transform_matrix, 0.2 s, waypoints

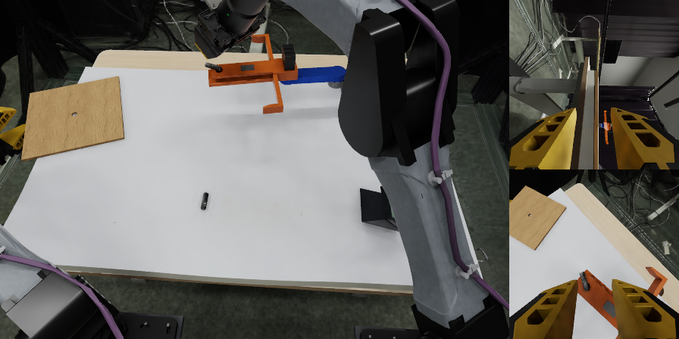R 481 110 161, 39 44 -81, 77 -64 2, 40. L 421 563 -1, 89 -46 -1, 2 2 100, 40. Camera -85 -3 556, 58 6 -81, 6 -100 -3
right matrix: 0.513 0.765 0.389 0.481 0.628 -0.643 0.437 0.110 0.585 0.021 -0.811 0.161; gripper: 0.040
left matrix: 0.462 0.021 0.887 0.421 0.886 0.024 -0.462 0.563 -0.031 0.999 -0.007 -0.001; gripper: 0.040

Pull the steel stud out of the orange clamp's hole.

right matrix: 0.486 0.798 0.356 0.476 0.656 -0.602 0.454 0.122 0.577 0.013 -0.817 0.152
left matrix: 0.461 0.022 0.887 0.422 0.887 0.026 -0.462 0.563 -0.033 0.999 -0.007 -0.002; gripper: 0.041
